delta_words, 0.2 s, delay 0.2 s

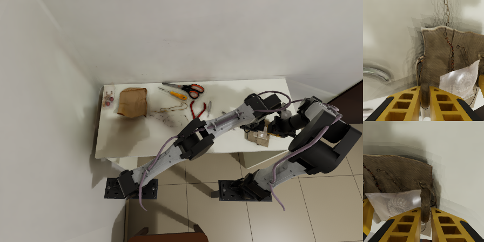R 416 817 284, -26 96 6, 93 26 -27, 9. L 326 817 307, 28 96 5, 92 -25 -31, 9. Camera 839, 1 92 38, 100 -1 0

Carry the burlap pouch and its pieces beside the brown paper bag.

R down 5 near 1 tipaway 0 close 5 L left 1 down 6 tipaway 0 open 13
